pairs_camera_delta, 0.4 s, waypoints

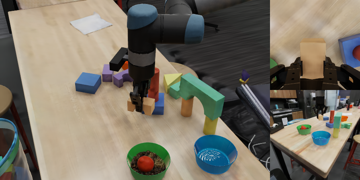R 19 40 984, 1 80 60, 34 -57 75, 29. Camera 729, 0 -80 -60

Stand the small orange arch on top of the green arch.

position x=+102 y=-78 z=-33 rotation rx=+0.2 ry=+16.3 rz=+12.5 grip=-29
